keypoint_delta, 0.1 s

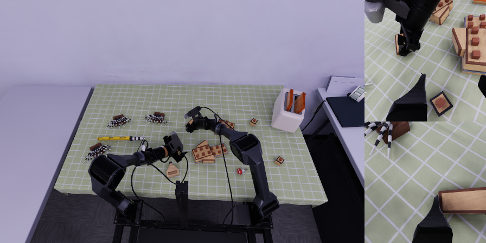R 33 992 672, -40 75 52, 80 0 60, 63. L -29 930 491, 60 60 53, 51 23 -83, 77. Camera 1016, -2 82 57, 100 2 0

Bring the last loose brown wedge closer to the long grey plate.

R501506499532501523466501473 L500500500502502496497500504
